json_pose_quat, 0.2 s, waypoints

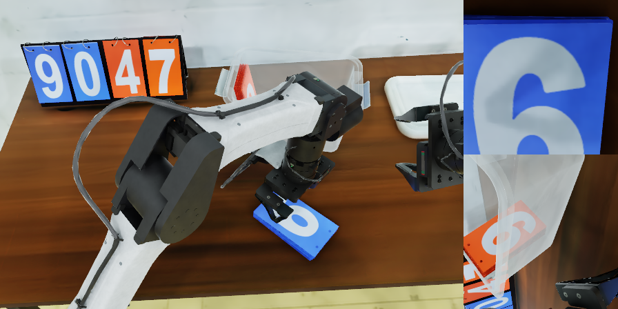R 300 -255 210, 70 35 -62, -64 -8 -76, 73. L 290 -92 62, -1 6 -100, 76 -65 -5, 97. Camera -118 -8 700, 63 3 -78, 2 -100 -3
{"right": {"position": [0.300, -0.255, 0.210], "rotation": [0.392, -0.709, 0.555, -0.187], "gripper": 0.073}, "left": {"position": [0.290, -0.092, 0.062], "rotation": [0.029, -0.909, -0.417, -0.007], "gripper": 0.097}}

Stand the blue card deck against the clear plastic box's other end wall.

{"right": {"rotation": [0.393, -0.709, 0.555, -0.187]}, "left": {"position": [0.277, -0.097, 0.064], "rotation": [0.022, -0.906, -0.423, 0.006], "gripper": 0.098}}
